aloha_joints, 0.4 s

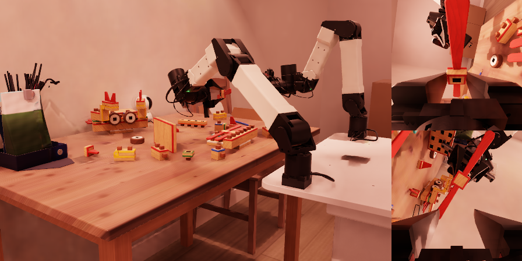R joints -3 96 30 60 -52 65, 384 -189 174, 65 75 -7, -20 27 94, 49. L joints -23 144 117 -9 82 -65, 443 -76 169, -29 -95 -8, -19 14 -97, 31. Camera -296 1139 334, 56 -80 -21, -82 -58 0
[-0.402, 2.520, 2.042, -0.156, 1.431, -1.141, 0.35, -0.054, 1.681, 0.519, 1.047, -0.910, 1.127, 0.56]

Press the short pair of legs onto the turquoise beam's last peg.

[-0.404, 2.524, 2.045, -0.150, 1.426, -1.149, 0.21, -0.024, 1.873, 0.609, 1.264, -1.010, 1.521, 0.57]
